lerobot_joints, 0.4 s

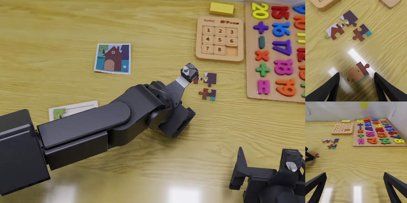R joints 13 12 7 -114 -10 -11 31, 387 -223 78, 93 1 -36, 0 -100 -3, 100. L joints 48 -13 -77 77 53 19 -48, 500 -50 24, 42 -40 -82, -68 -73 0, 59. Camera 108 -27 760, 49 4 -87, 8 -100 0
{"right_j1.pos": 13.1, "right_j2.pos": 11.8, "right_j3.pos": 6.7, "right_j4.pos": -114.3, "right_j5.pos": -9.9, "right_j6.pos": -11.0, "right_j7.pos": 30.7, "right_grip.pos": 100, "left_j1.pos": 48.5, "left_j2.pos": -13.3, "left_j3.pos": -76.6, "left_j4.pos": 77.5, "left_j5.pos": 52.7, "left_j6.pos": 18.6, "left_j7.pos": -47.8, "left_grip.pos": 59}

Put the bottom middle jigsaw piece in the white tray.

{"right_j1.pos": 13.1, "right_j2.pos": 11.8, "right_j3.pos": 6.7, "right_j4.pos": -114.3, "right_j5.pos": -9.9, "right_j6.pos": -11.0, "right_j7.pos": 30.7, "right_grip.pos": 100, "left_j1.pos": 48.5, "left_j2.pos": -12.3, "left_j3.pos": -76.8, "left_j4.pos": 76.5, "left_j5.pos": 52.5, "left_j6.pos": 18.8, "left_j7.pos": -47.7, "left_grip.pos": 60}
